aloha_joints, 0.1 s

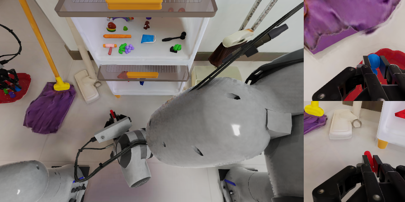R joints 62 31 13 -126 -127 125 -25, 289 200 79, 79 47 -40, 50 -86 -2, 15. L joints 17 30 26 -108 -16 121 6, 436 745 83, -17 -17 -97, -69 72 0, 24. Camera 66 3 711, 43 1 -90, 2 -100 -1
[0.288, 0.528, 0.446, -1.887, -0.279, 2.111, 0.098, 0.27, 1.078, 0.538, 0.227, -2.199, -2.209, 2.181, -0.441, 0.17]

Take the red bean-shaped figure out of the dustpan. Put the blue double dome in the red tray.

[0.346, 0.669, 0.431, -1.710, -0.299, 2.058, 0.136, 0.00, 1.081, 0.668, 0.226, -2.014, -2.257, 2.259, -0.524, 0.00]
